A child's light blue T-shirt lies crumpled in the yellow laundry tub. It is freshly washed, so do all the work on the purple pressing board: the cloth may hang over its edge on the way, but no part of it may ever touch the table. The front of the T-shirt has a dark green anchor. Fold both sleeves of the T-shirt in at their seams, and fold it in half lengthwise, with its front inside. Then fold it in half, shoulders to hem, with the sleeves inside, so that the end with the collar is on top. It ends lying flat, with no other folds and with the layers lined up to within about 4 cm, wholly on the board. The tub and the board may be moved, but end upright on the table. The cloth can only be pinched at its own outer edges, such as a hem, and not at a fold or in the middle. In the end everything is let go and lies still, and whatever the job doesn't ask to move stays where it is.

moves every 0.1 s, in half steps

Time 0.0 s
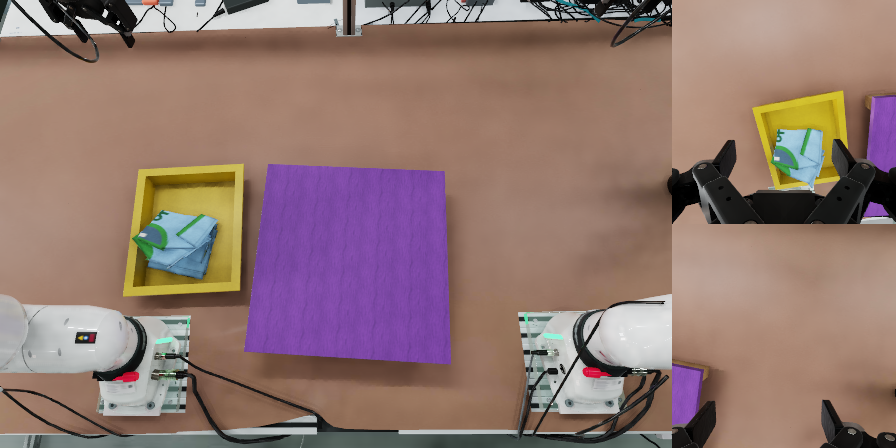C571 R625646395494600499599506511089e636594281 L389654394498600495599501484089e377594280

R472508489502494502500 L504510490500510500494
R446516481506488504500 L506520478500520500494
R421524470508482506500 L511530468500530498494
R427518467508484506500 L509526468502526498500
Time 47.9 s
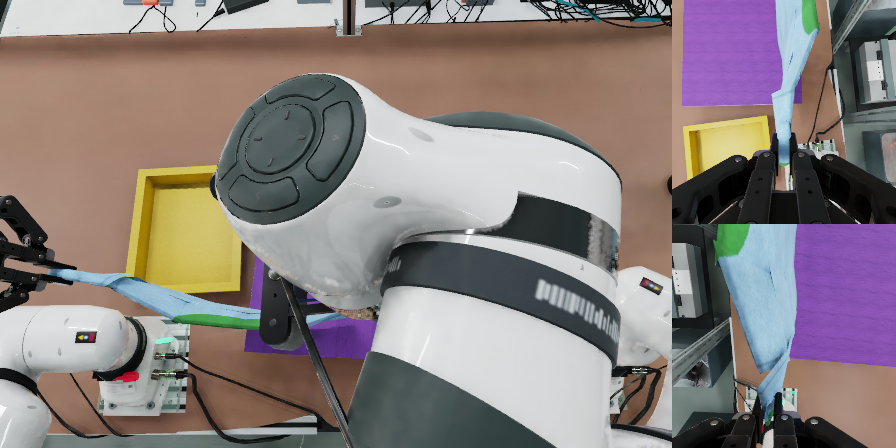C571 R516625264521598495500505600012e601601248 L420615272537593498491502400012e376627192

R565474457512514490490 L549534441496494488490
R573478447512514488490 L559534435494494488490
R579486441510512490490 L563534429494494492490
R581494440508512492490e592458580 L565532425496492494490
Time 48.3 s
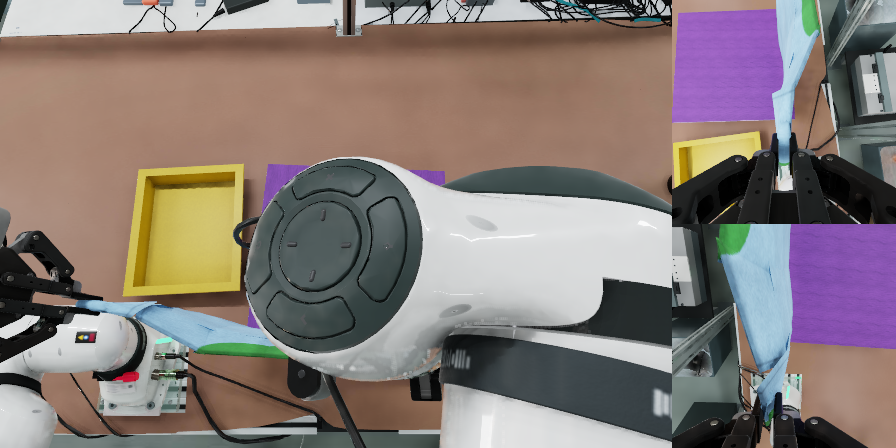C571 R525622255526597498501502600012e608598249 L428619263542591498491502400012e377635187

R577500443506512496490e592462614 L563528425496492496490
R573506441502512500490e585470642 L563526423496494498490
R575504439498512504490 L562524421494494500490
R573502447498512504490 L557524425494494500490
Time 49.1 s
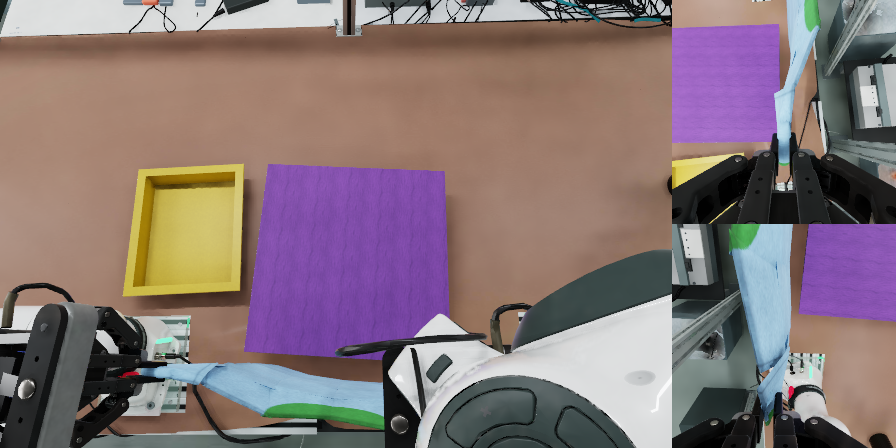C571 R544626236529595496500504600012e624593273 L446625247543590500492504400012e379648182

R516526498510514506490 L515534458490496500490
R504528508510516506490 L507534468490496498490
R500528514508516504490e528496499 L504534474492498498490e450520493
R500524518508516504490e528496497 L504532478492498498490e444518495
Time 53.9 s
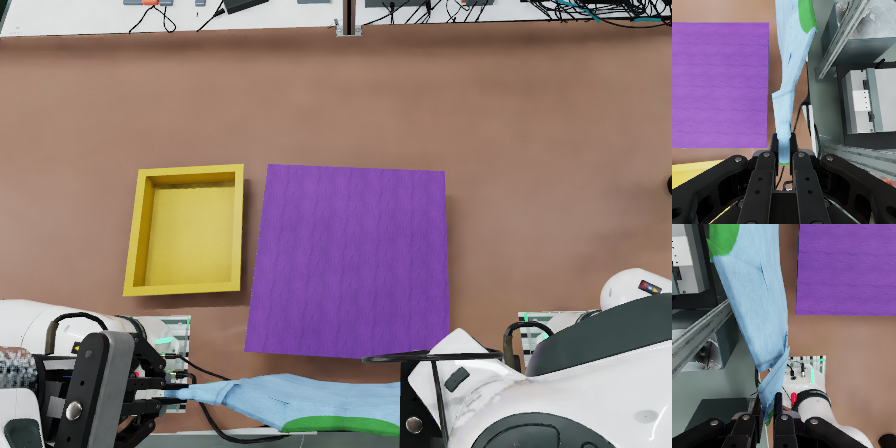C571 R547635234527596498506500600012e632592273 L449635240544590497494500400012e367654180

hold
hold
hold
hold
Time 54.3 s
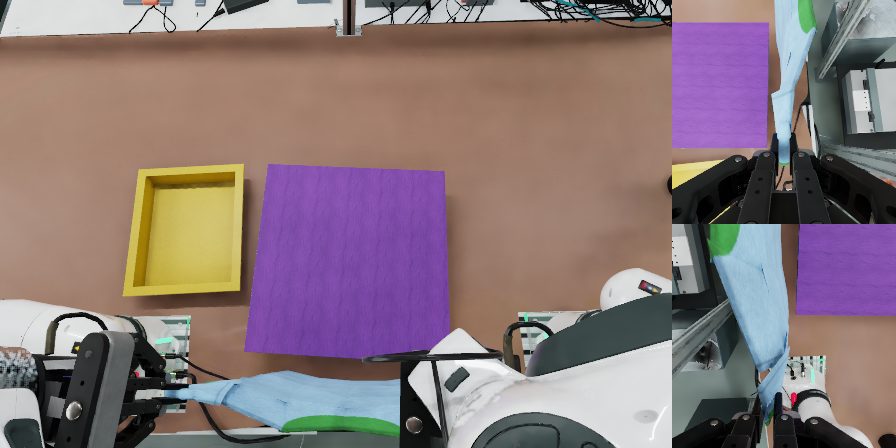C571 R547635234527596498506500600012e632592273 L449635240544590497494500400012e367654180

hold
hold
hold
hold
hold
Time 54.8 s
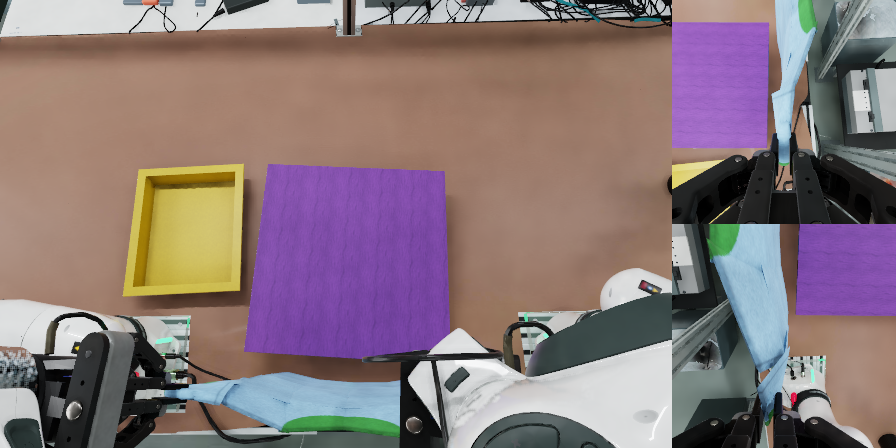C571 R547635234527596498506500600012e632592273 L449635240544590497494500400012e367654180

hold
hold
hold
hold
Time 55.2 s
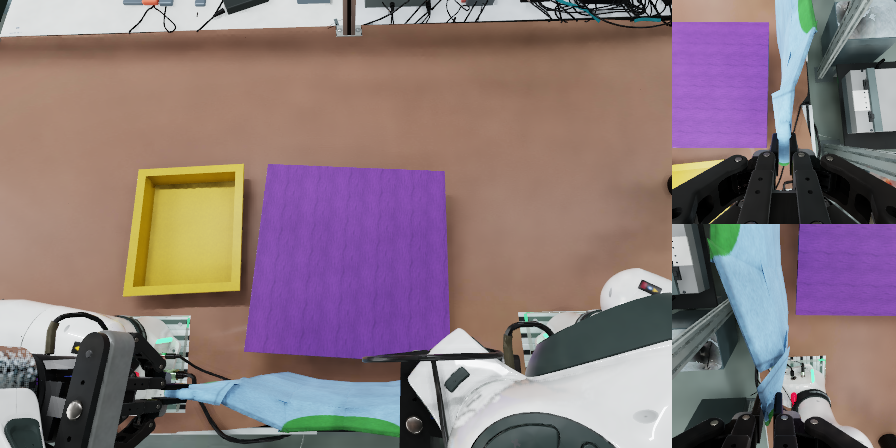C571 R547635234527596498506500600012e632592273 L449635240544590497494500400012e367654180

hold
hold
hold
hold
hold
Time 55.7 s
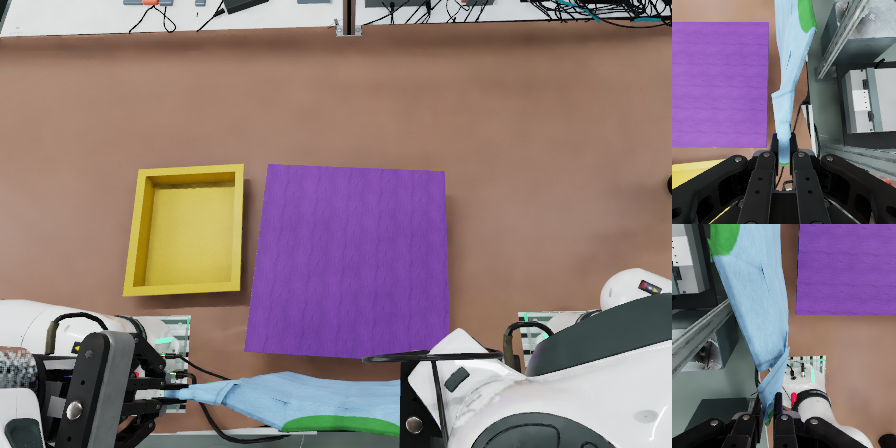C571 R547635234527596498506500600012e632592273 L449635240544590497494500400012e367654180

hold
hold
hold
hold
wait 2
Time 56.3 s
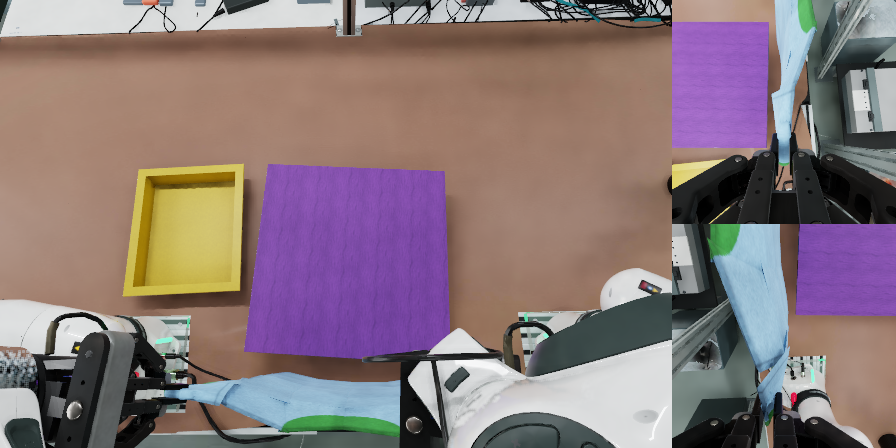C571 R547635234527596498506500600012e632592273 L449635240544590497494500400012e367654180

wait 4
R500504512 L500498514
R500508524 L500494526
R499512540 L499492542502500502490
R499514550 L501490554e484452516
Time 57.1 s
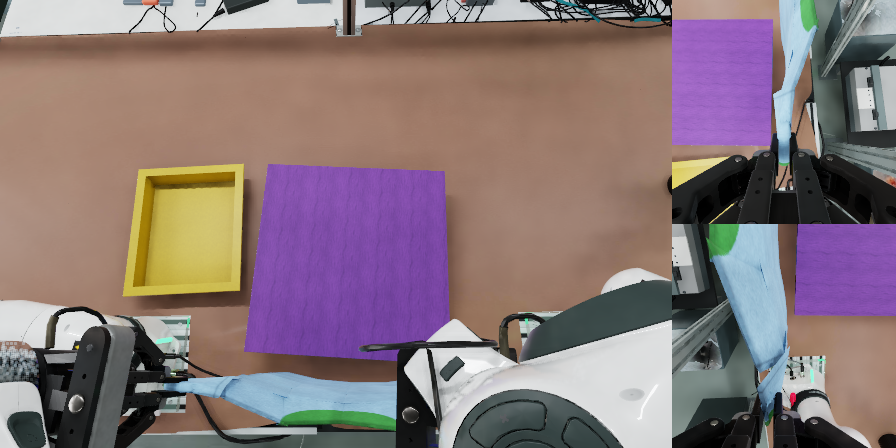C571 R546636237528596497507501600012e632592273 L448635243542591499494502400012e368653180

R503516566 L505490568e478438522
R506518580 L511490576
R512524592500498502490 L512504584490504500490
R516532598496498504490 L514518590486506500490
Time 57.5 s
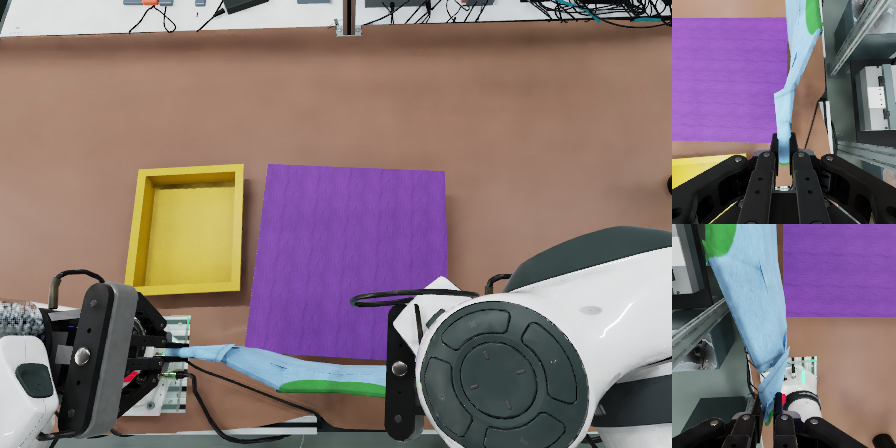C571 R545637247529596497507501600012e633593275 L448634254542591501496503400012e369648182

R519528574496498504490 L513520568486504498490e477434528
R517536572494498506490e549510543 L513532570486504498490e481438528
R513544570492496508490e549510541 L513542572486502498490
R509546566494496508490 L513542564488504500490
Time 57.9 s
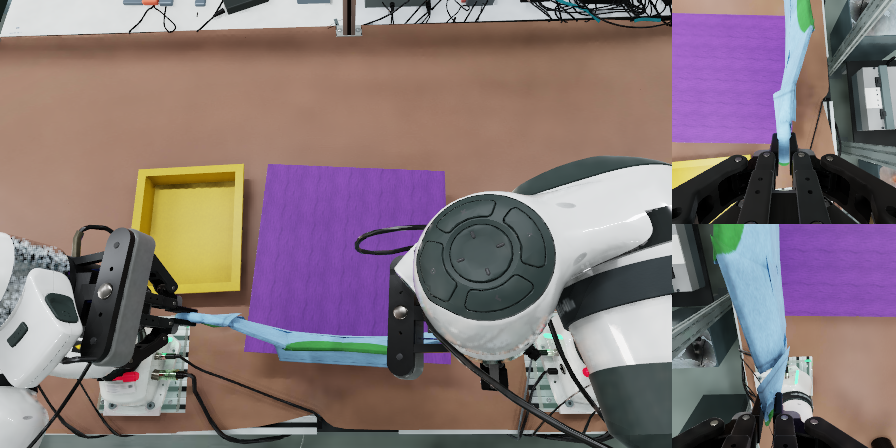C571 R547641258529595492508506600012e637594279 L449637264542591495495497400012e370640185

R511554570492498506490 L515550570486502500490
R511560572490498506490 L515556574484502500490
R511560570490498506490 L517556574484502500490
R511564574490496508490 L514562580482502500490
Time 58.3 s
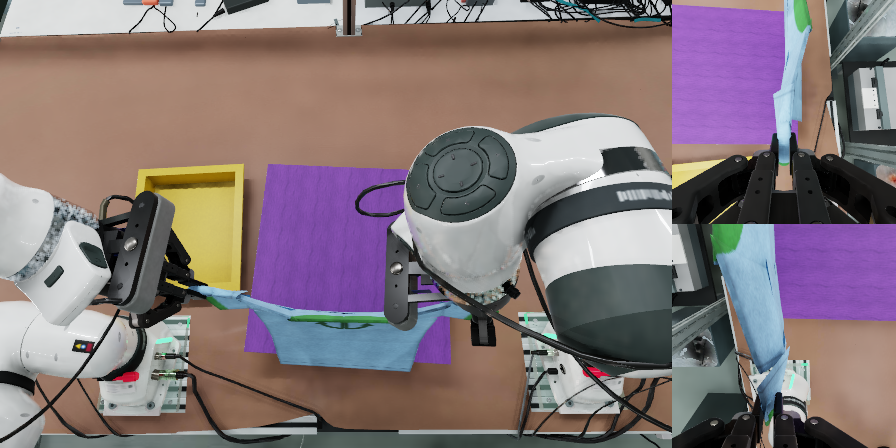C571 R548648268529595486508512599012e641594283 L449644274542590490494491401012e371633188

R511564574490496508490 L516564582482502500490
R511562572490496508490 L517562578482502500490
R513564572488498508490 L519564578482502502490
R511566572488498508490e534512525 L519566578482502502490
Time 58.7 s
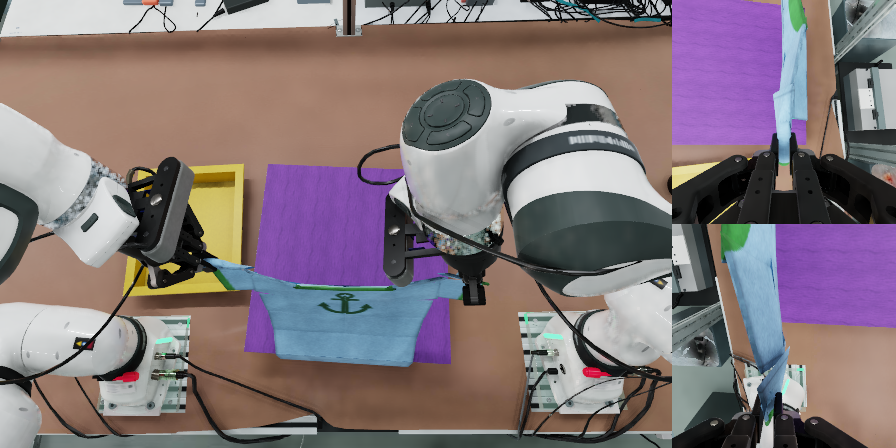C571 R548656279528594480508519598012e643596286 L449652286542589483494484401012e375624194

R511568572488496508490e528510519 L519568578482502502490e511412574
R511568574488496508490 L519570578480502502490e510410584
R511568572488496506490 L519572578480502502490
R507568570488498506490 L519572578480502502490
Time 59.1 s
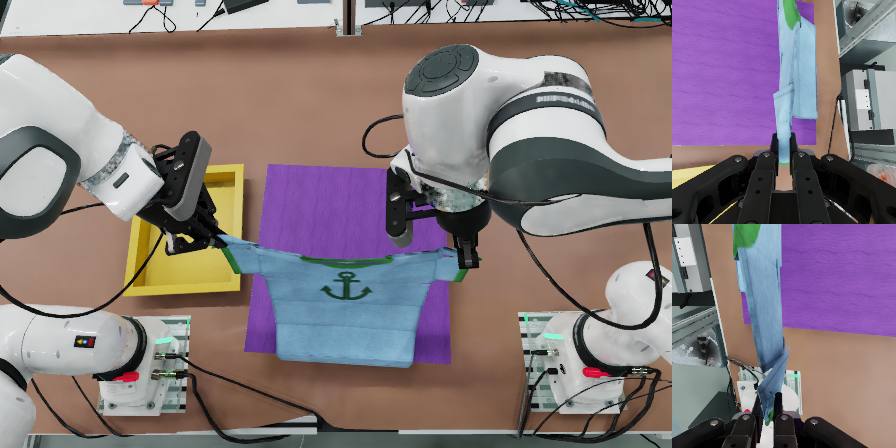C571 R550664291526592472508527596012e645597288 L450660297541588477495477403012e379614203

R507568572492498504490 L520570580484502502490
R505566576494498504490 L520568582486502504490
R503566578 L520564582490502504490
R500566582e466490481 L522560582492504506490
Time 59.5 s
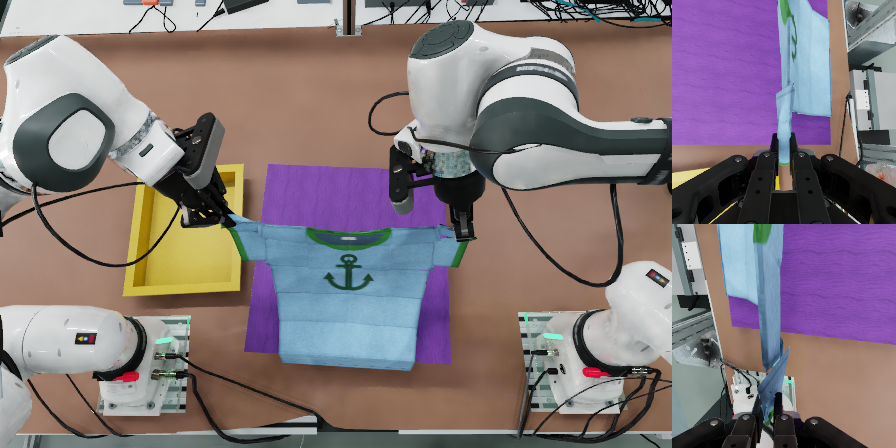C571 R552672302524591466508533594012e645597290 L450669309541587473495472404012e383605216

R498566584506496500490e454488475 L524556584494504506490
R498566586508494498490 L526554587496506506490
R499548562508496496490 L527540563496504504490
R497546562506496496490 L529542561496504504490
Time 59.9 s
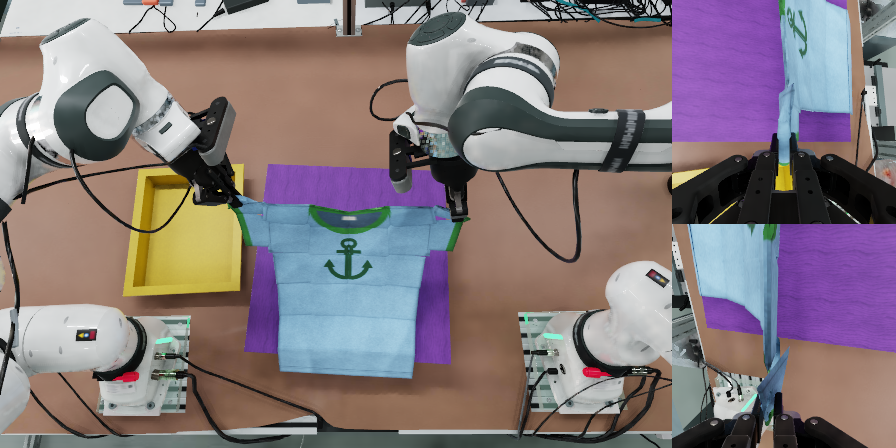C571 R553681314524591466507533594012e640596288 L450676321539588472496471404012e385599228

R493544564506496498490 L529546565496504504490
R491548572 L529554575496506504490e500466616
R491556576502498500490 L529564577494506504490
R493546568504500500490e335494365 L531572579492506502490
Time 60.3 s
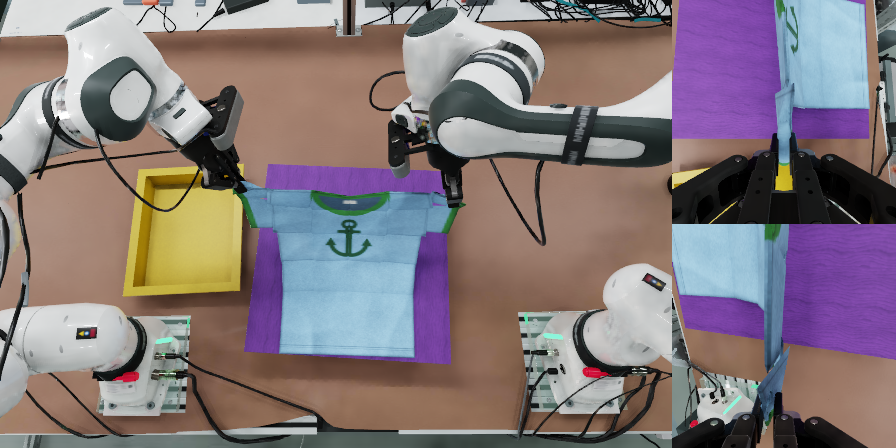C571 R554688324524591465507534594012e632595285 L450683331536589472496471404012e386595240

R491544554504498498490e321506357 L533556555492504500490
R489544554e311518358 L533556551492504500490
R489554558502498502490e303530364 L533562549492504500490
R491570560496498502490e288544376 L531574553492504502490
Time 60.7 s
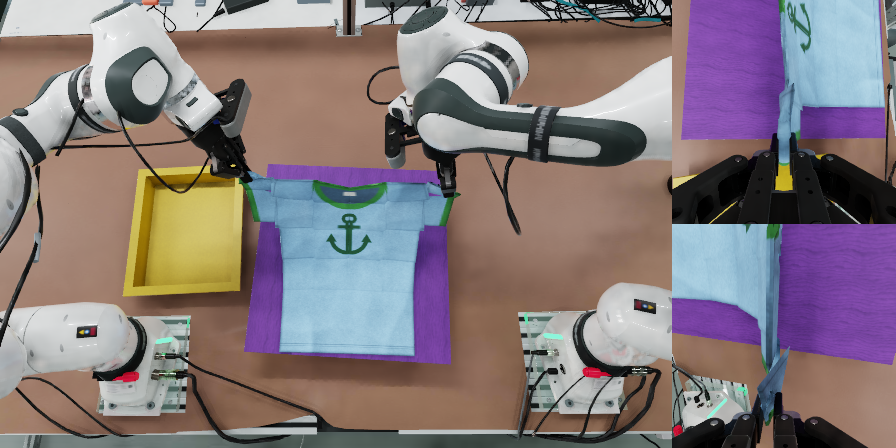C571 R554694332526591468507531595012e625596285 L451690340536588469495469405012e386593254

R495582560492498502490e274556380 L533580553490504502490
R489596556486498504490e250568379 L535588553488504500490
R479604552484502506490e222576367 L537592553486502498490
R475604548484502504490e195578346 L539590549486502498490
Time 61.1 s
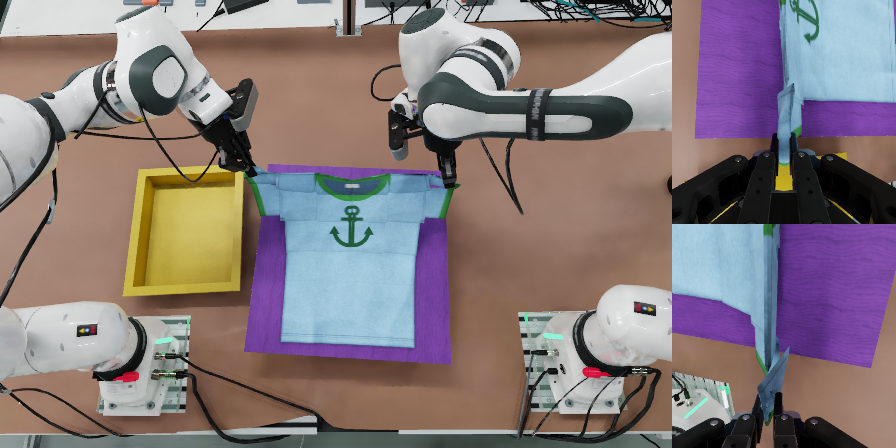C571 R557704341526590466506534594012e629602299 L450701348535587466495466406012e385593269

R471604545484502504490e167580324 L539592547486502498490
R469602543486502504490e140578299 L541592547486502500490
R469594539486502504490e116568275 L543588545488500500490
R471578535488502504490e099552248 L543578543488500500490
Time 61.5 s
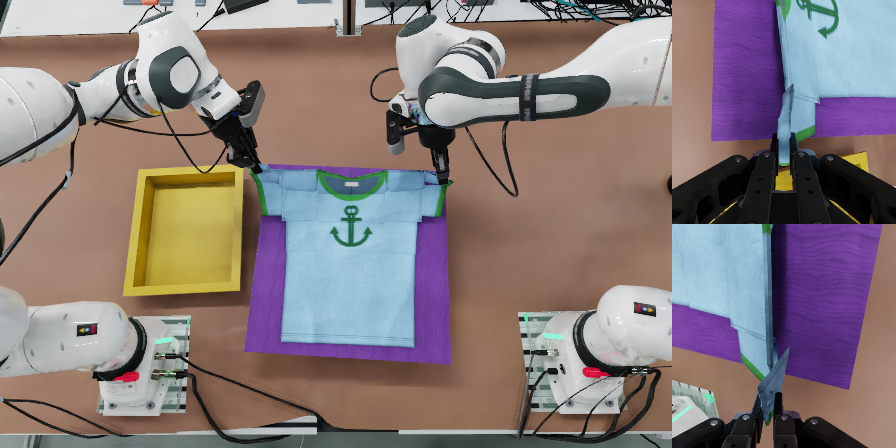C571 R558718349525588461505539592012e633614317 L450713356534586462493462408012e383597286

R471564531490502502490e085534224 L543566537490498500490
R472548525494502502490e074514204 L541554531492496500490
R472536517e066494184 L540542523494496502490
R472528513e060478172 L538534515
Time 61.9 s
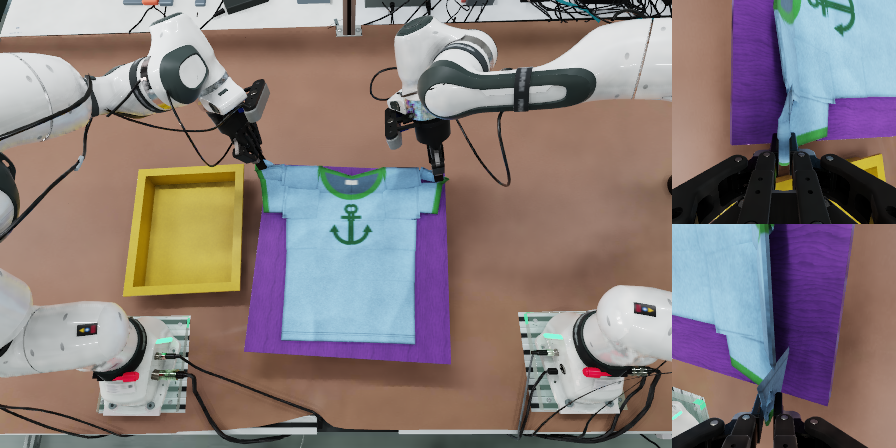C571 R557724354524587457506542590012e636625326 L451719362535584460493459409012e381601296

R476524512e054466163 L538530511
R476522510e050458159 L538528509
R476522508e048454157 L538530507
R476524506e044452157 L538532507
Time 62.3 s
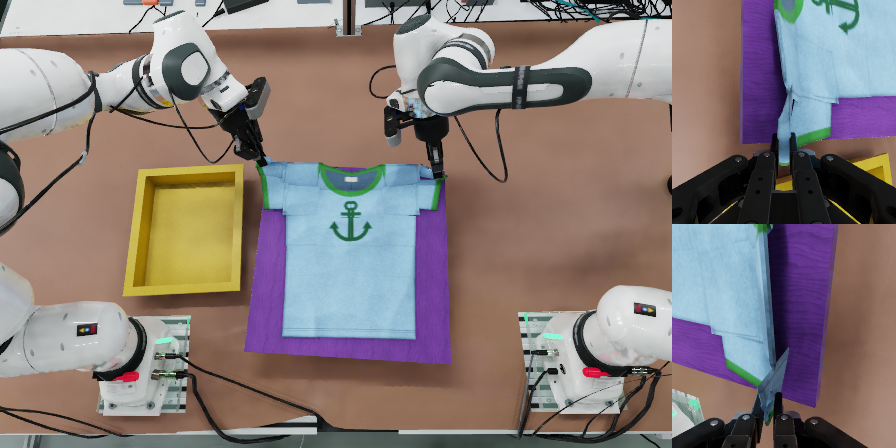C571 R557726356524587458506542591012e636628328 L451721365535585460493459409012e381602299

R476524506e042450155 L538532505
R476524504e041446153 L540530503
R476520500e041440149 L540526499
R476516496e041432145 L540524495
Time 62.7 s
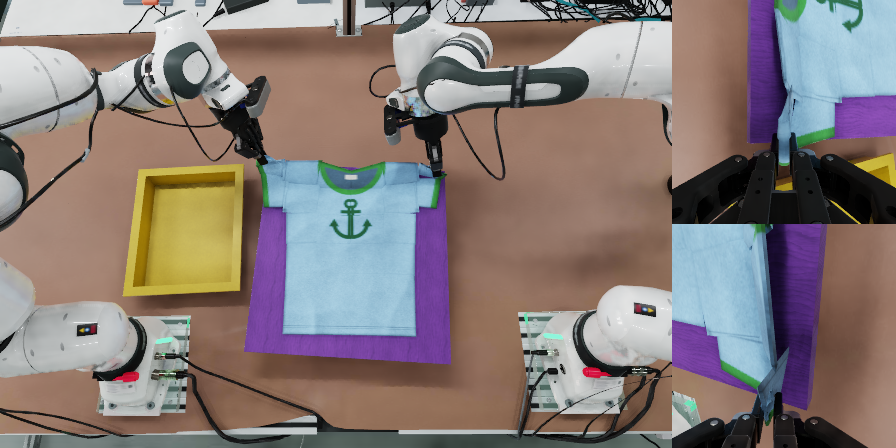C571 R557728358524587457506542590012e636631330 L451722366535584459493459409012e381604301

R476512494e039428143 L540520493
R476510494e039424141 L540520491
R476510492e039422139 L540520489
R476510492e039422139 L538520489
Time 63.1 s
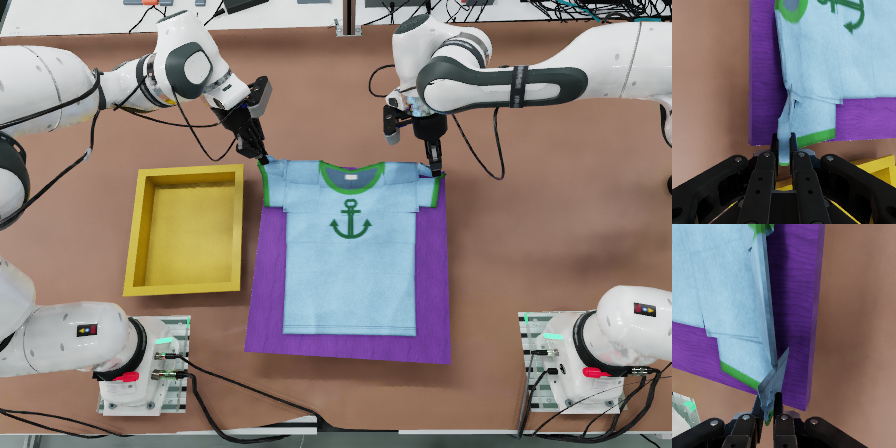C571 R557728358524587458506542591012e636632331 L452723366535584459494459409012e381604302

R478512492e039422139 L534518489
R484510494e041416137 L524512494
R492508496e043410133 L510506498
R498504498e045402127
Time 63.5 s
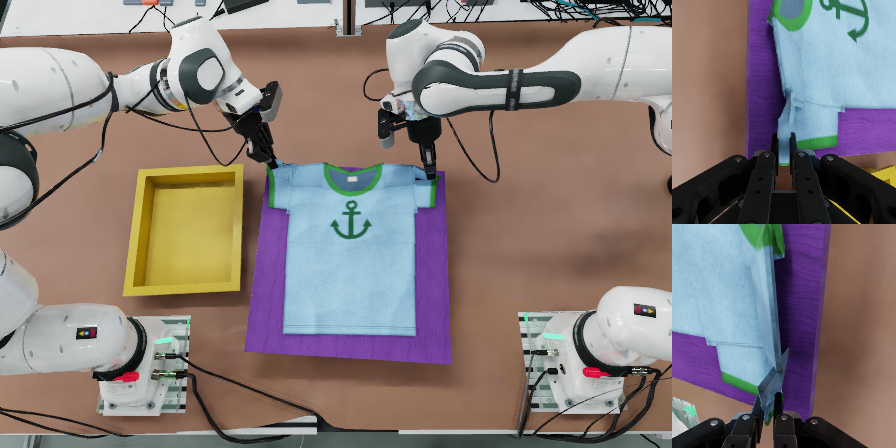C571 R554729357524587457506542590012e636635333 L457725365534584458494458410012e383605304

Re045394123 L494498504
R504496500e043388121 L494496502
R504494500e043386121 L496496498
R504494500e043388121 L498496496
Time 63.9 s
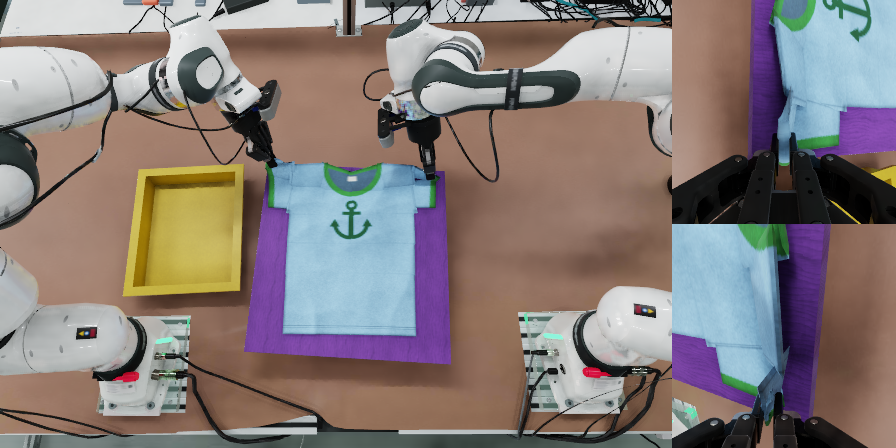C571 R554730357524587457506543590012e636636333 L456725366534584459495458409012e382606304

R506496500e043388121 L498496496
R506496502e043388121 L498496496
R506498502e043388121 L498496496
R506498502e043388121 L498496496
R506498502e043388121 L498496496
R506498502e043388121 L498496496
R506498502e043388121 L498496496
R506500500e043388121 L498496496
R504500500e043390121 L498498496
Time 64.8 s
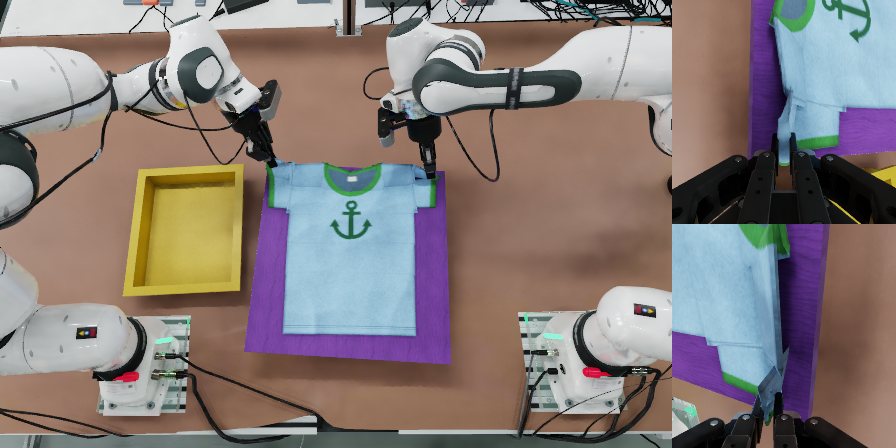C571 R554729357524587458506542590012e636635333 L456725366535584459495458409012e382605304

R504502498e043392123 L496498496
R504504496e043394123 L496498496
R502504496e043394123 L496498496
R502504496e043394123 L496498496
Re043394123 L498500496
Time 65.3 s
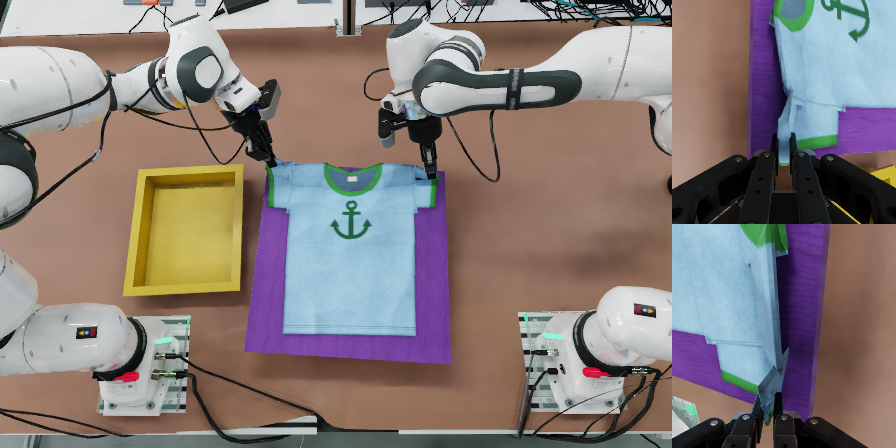C571 R555729357525587458506542590012e636635332 L456725366535584459495458410012e382605304

Re043394123
Re043394123 L498502496
Re043394123 L498502498
Re043396125
Re043396125
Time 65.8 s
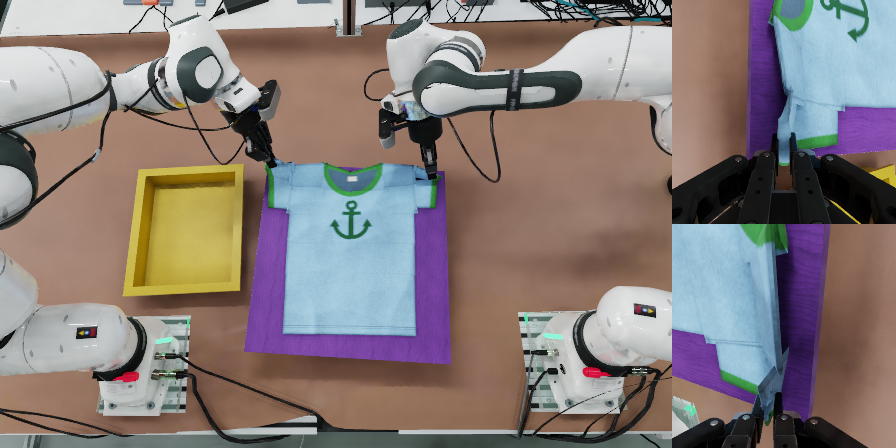C571 R555729357525587458506542591012e636635332 L456725365534584458495458410012e382605304

Re043396125
Re043396125
Re043396125
R498498500498500500540 L500500500500500498540
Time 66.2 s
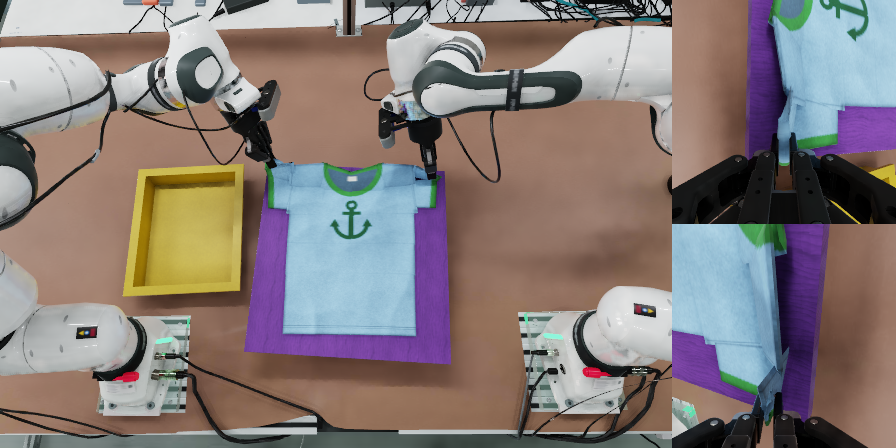C571 R555729357524587458506542591012e636635332 L456725365534584458495458410012e382605304

R498498500498500500540 L500500500500500498540
R498498500498500500540 L500500500500500500540
R498498500498500500529 L502500500500500500532
R498498500498500500515 L504500500500500500520
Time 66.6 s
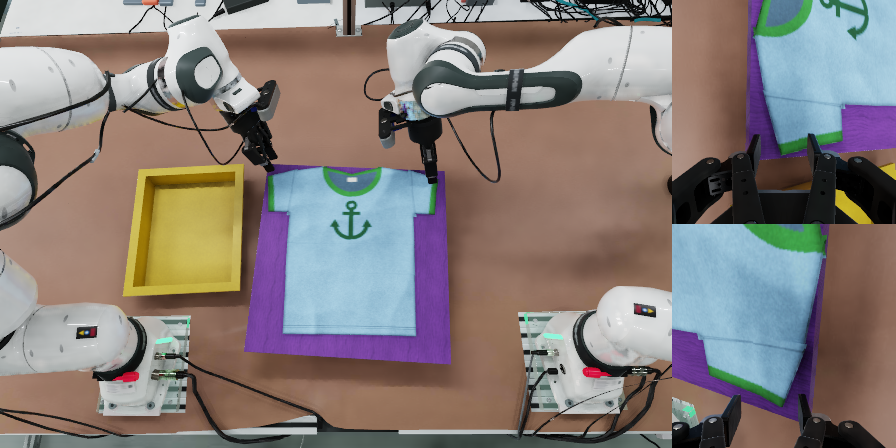C571 R555729357524587458506542591054e636635332 L455725365534584458494458410052e382605303

L504500500500500500508
hold
hold
R496502502
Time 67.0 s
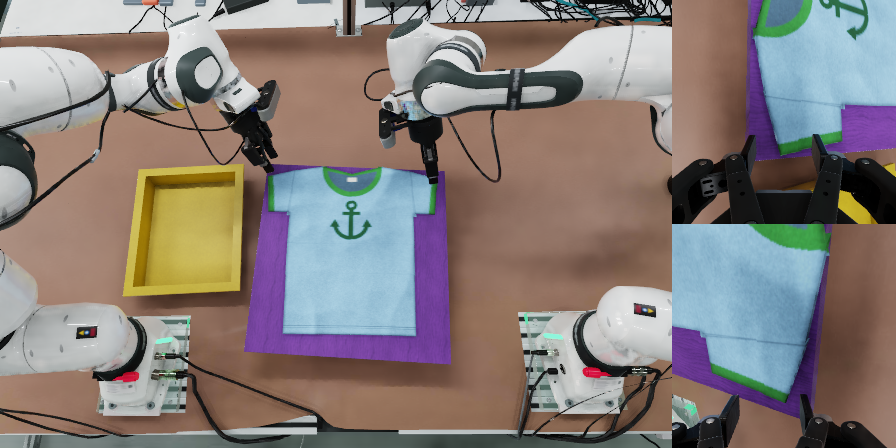C571 R555729357525587458506542591055e636635332 L456725365534584458494458410056e382605303

R496504502
R496506502
R496506502
R498504500
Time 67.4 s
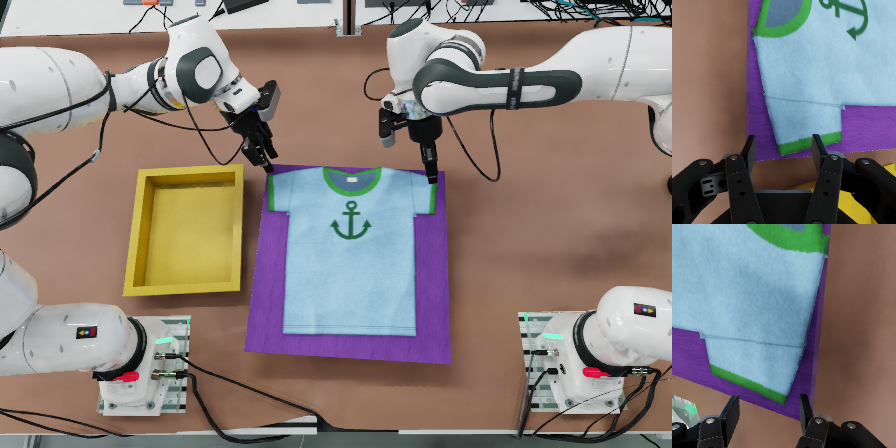C571 R555729357524587457506543590055e636636333 L456725365534584458494458410056e382605303

R505472534 L491472536
R513440566 L483446572
R521406574506516498500 L474404582500488506500
R521388564508530498500 L468378579500476510500
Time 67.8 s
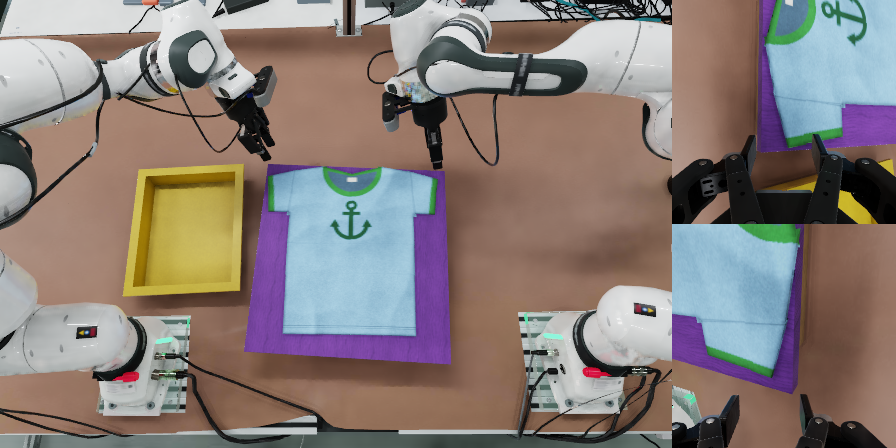C571 R557721365525587458509541591055e637638334 L454717372535585460496459409056e382605303

R521402536512542494500 L473390549500464516500
R522418512516546490500 L480408518502458520500
R516444486518546488500e546458475 L490446488502454524500
R515464468518546486500e551452469 L497476466500452524500
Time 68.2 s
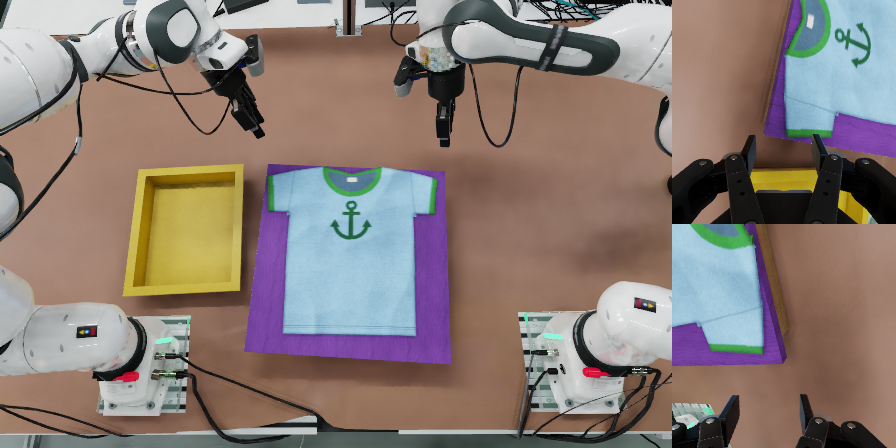C571 R561709371517590459532534588055e643637333 L452703376534588468517461410056e382601296

R517482454518546486495 L501502454500450524495
R517496450520546486495 L503514452504448522495
R521504448520546486494 L505518452504448522493
R523504446518548484500 L505514452506448520500
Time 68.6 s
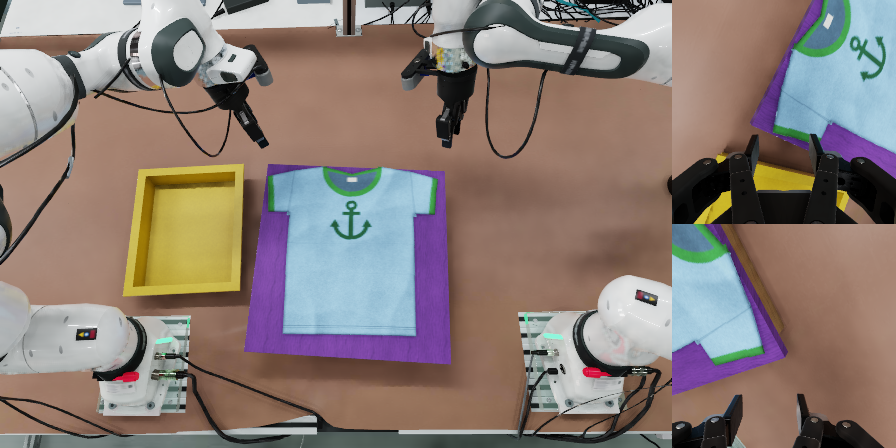C571 R563708369511593464554525580050e651634330 L453704370529592475542465416050e384597286

R525506444518548484500 L505510452506448520500
R525506444518548482500 L505508454506448520500
R525508444518548482495 L505508454506448520500
R527512445518548482495 L505508456506448520500
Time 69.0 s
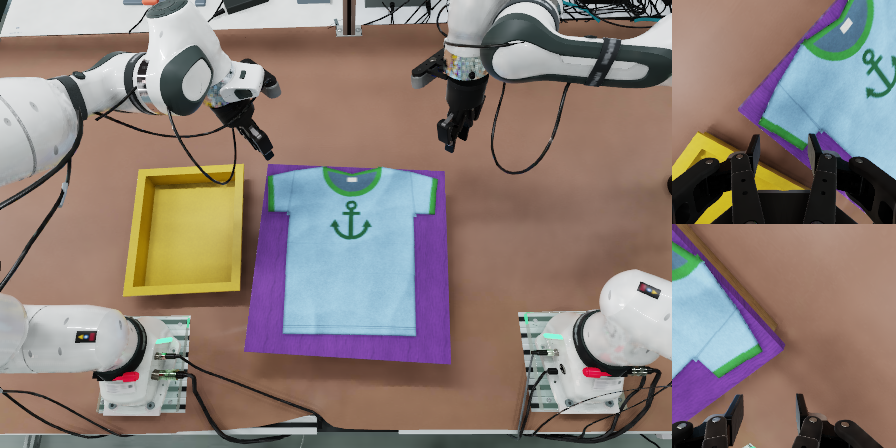C571 R565707366507595470573515566046e659628325 L455706362525595483564471429048e385594277

R529514445516550482494 L503510458508448522494
R531516445516550482500 L501510460508450524494
R533518447516550482500 L499512462508450524493
R533522449516550482500 L501512464508450522500
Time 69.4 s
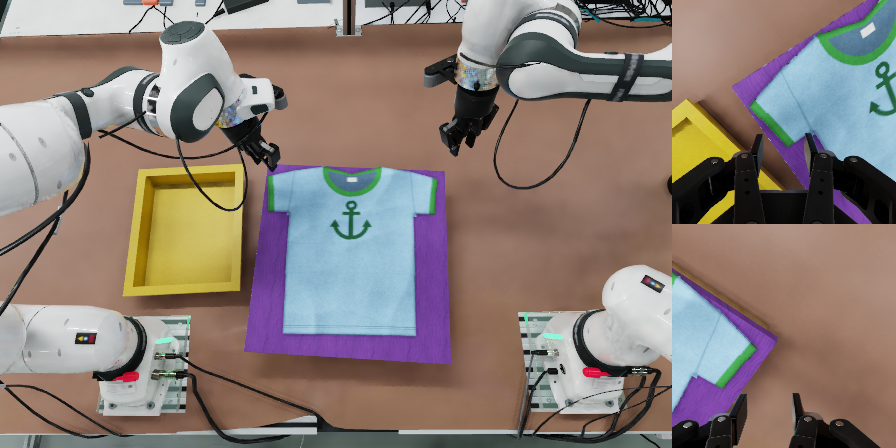C571 R567706362505597477588507547043e664622318 L456707355517598489582480447042e387593269

R533524451516550482500 L501516466508450522500
R535526455514552480500 L501520470508450522500
R535528457514552480500 L501524472508450522500
R537530461512552480500 L500528476508450522500
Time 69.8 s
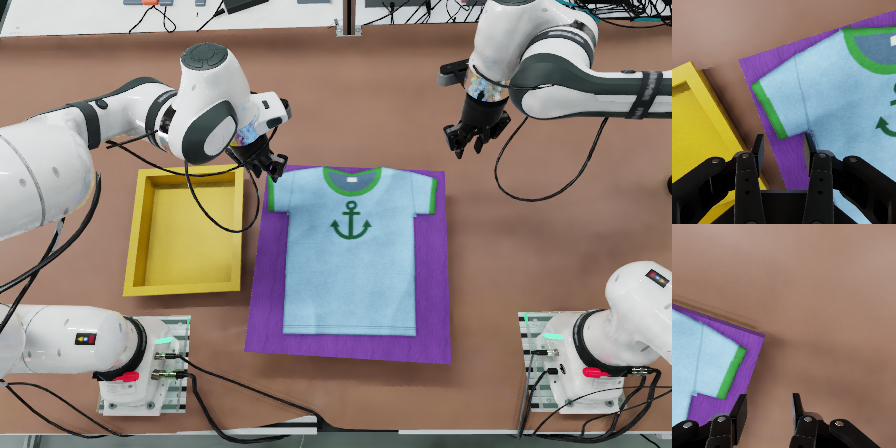C571 R570705359505599484597499523043e667616310 L456711349507600494594492468041e388593266

R537530463512552480500 L500534478508452520500
R539532465512552480500 L500538482508452520500
R539534469512550482500 L502540486508454518500
R537536469510544482500 L506540492506458516500
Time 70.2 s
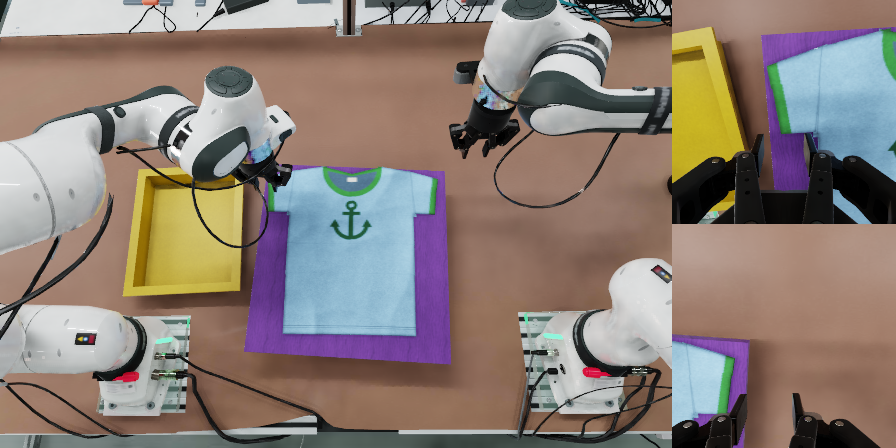C571 R574704358506599491600494499043e669611303 L454715345496600498599504491041e389593265

R533538471508538484500e461442435 L512538496504466512500
R527538473502526486500e459450449 L514530502502476506500
R524540474500524486500 L514528504500480504500
R522540476500522486500 L516524506502480504500
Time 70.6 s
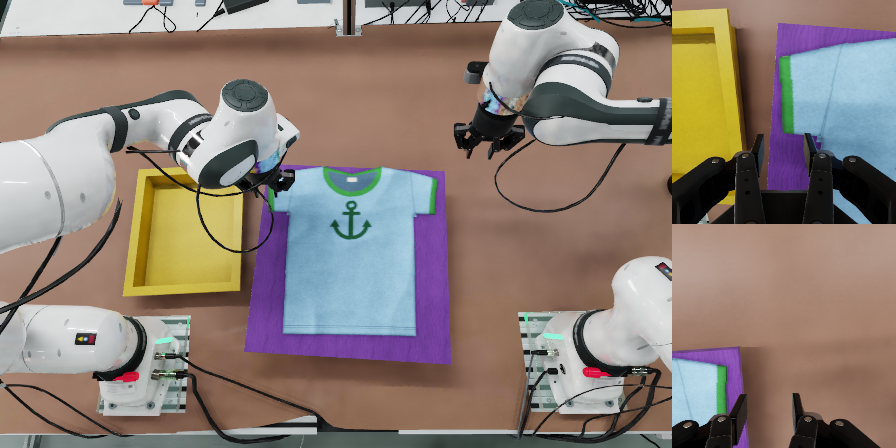C571 R576704357508600495599491486043e668608299 L454719343490599498599510503041e389593268

R522540476500524488500 L516524506502480504500
R522540474502524488500 L518524504502480504500
R524540474502524488500 L520524504500480504500
R522540474500520488500 L520520506500484502500
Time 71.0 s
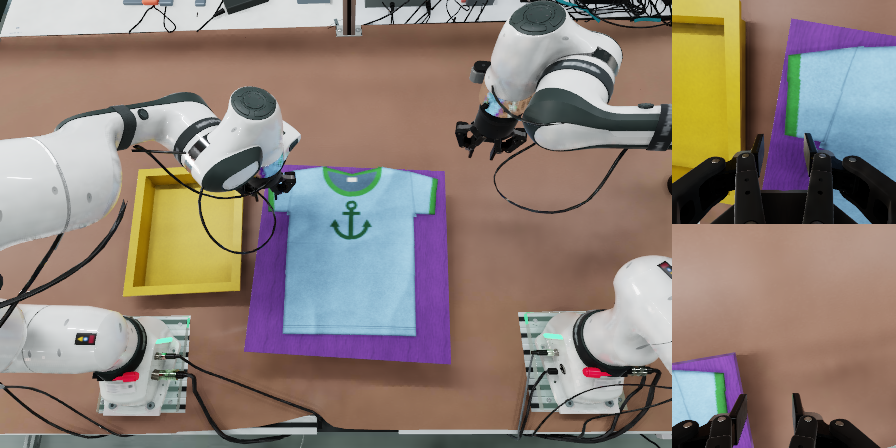C571 R577704357509600497597490477043e668606296 L453722342486599499598514512041e390594270

R520542476498514490500 L522514508498488500500
R516542478496510490500 L522508510498494498500
R514542478494508492500 L524504512
R514542478494506492500 L524502512
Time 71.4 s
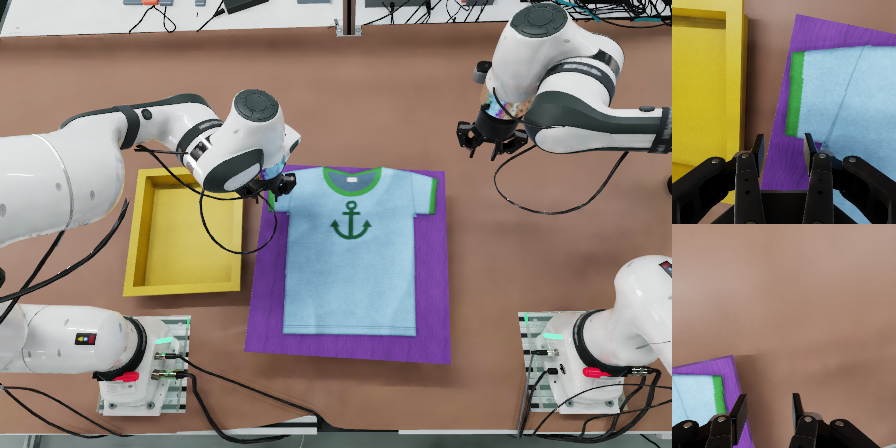C571 R577704357510600498596490474043e668606295 L453723342486599498598515514041e390594271

R514542478494506492500 L524502512
R514540482496506490500 L522502510
R512530490498504490500 L516504506
R510518498500502492500 L508504504
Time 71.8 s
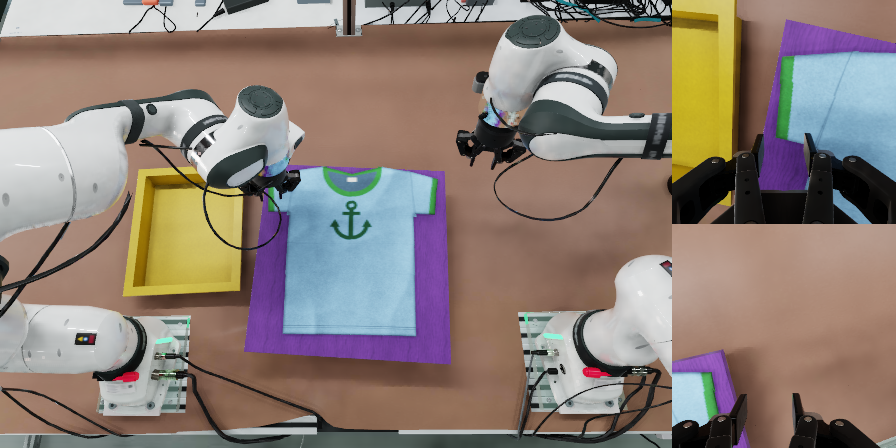C571 R579708354512599495595487472043e666604294 L456723343487599498598513515041e390594274

R506506504
R502498504
R500496504 L496496500
R498494502 L494496500
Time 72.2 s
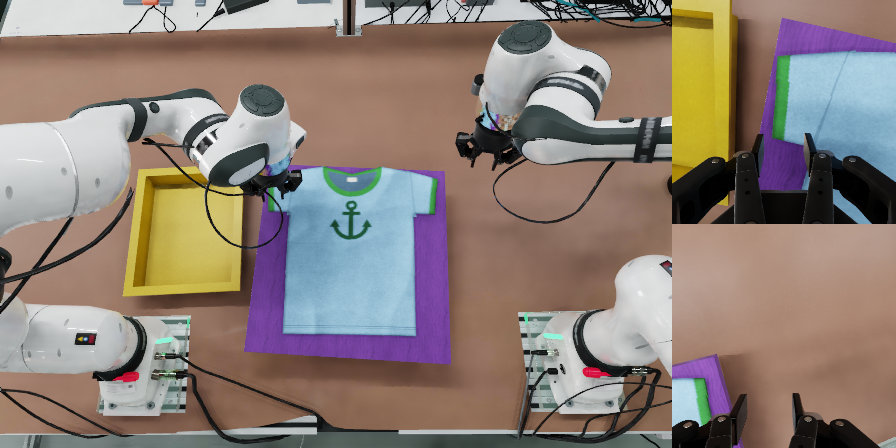C571 R580710354515599496594485471043e662602292 L457724343487599497598513515041e390595276

R498494502 L494496500
R498494502 L494496500
R498494502 L494496500
R498496500 L494496500
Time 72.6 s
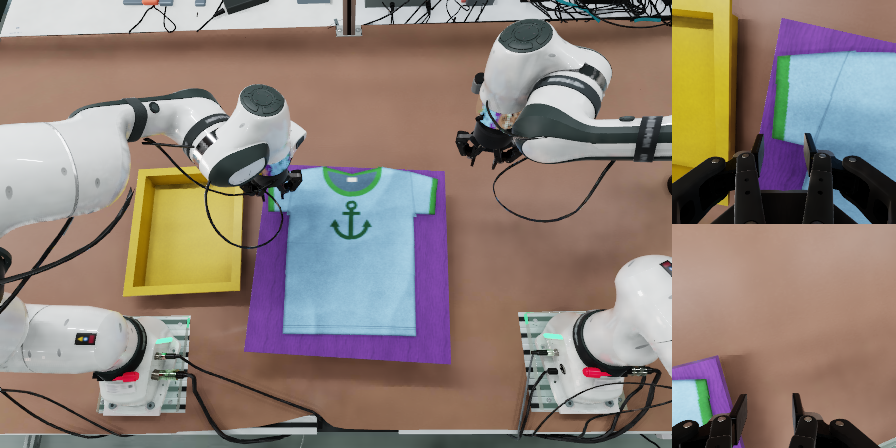C571 R579709355514599496594485471043e662602292 L457724343487599497598513515041e390595276

R498496498 L494496500
R498498496 L494496500
R498498496 L494496500
R498500494 L494496498
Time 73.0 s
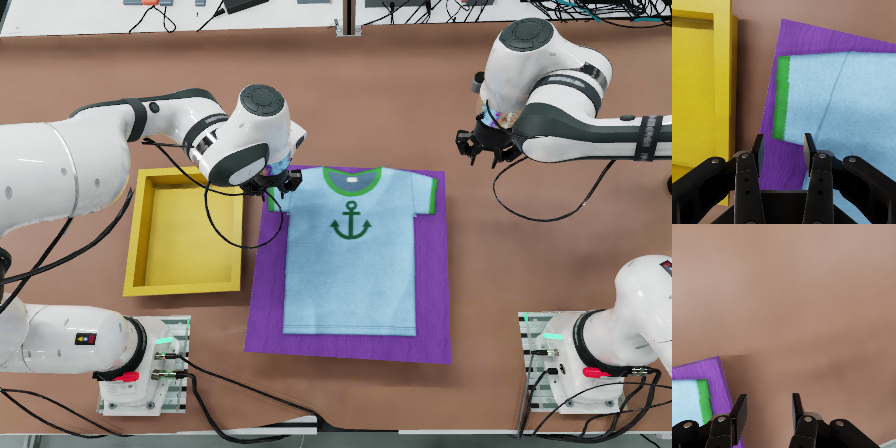C571 R579709355514599496595486471043e663602292 L457723343487599497598513515041e390595276

R498500496 L494496498
R498500496 L494498498
R500500496 L494500496
R500500496 L494502496
